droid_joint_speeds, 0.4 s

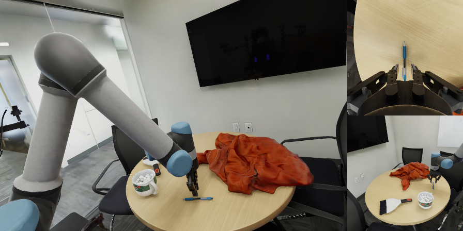R joints -212 -59 120 -151 -90 -142, 501 -162 56, 0 0 -100, 94 33 -1, 32. Camera -19 -514 561, 79 56 -25, 52 -82 -23

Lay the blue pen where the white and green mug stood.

[0.00, 0.08, 0.00, -0.08, 0.00, 0.00, 0.62]
